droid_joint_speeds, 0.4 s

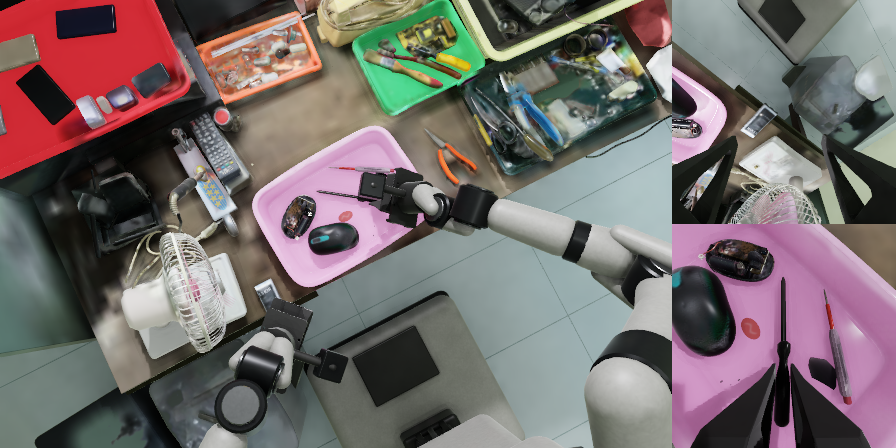R joints -21 47 -45 -108 28 38 -16, 457 -94 20, 37 48 -79, 80 -60 0, 15. L joints -43 83 -62 -141 -29 4 -71, 295 174 143, -3 -1 -100, -69 73 2, 89. Camera 320 58 1102, 12 -6 -99, -46 -89 0

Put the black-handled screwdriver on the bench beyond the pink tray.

[-0.12, 0.14, 0.03, -0.29, 0.24, 0.20, 0.08, 1.00, 0.00, 0.00, 0.00, 0.00, 0.00, 0.00, 0.00, 0.00]
